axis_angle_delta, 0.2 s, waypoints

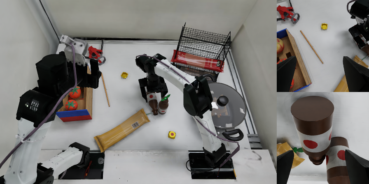R 312 -44 58, -5 -3 -100, 18 -98 2, 80. L 249 220 394, 87 -29 -39, -32 -95 0, 74. Camera -155 46 951, 49 -1 -87, 0 -100 1

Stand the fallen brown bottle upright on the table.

right position: 0.9 0.6 -1.0; rotation: 0.46 -0.89 0.00 3.9; gripper: 8.0
left position: 0.5 -0.1 1.2; rotation: -0.44 -0.90 0.00 2.8; gripper: 7.5
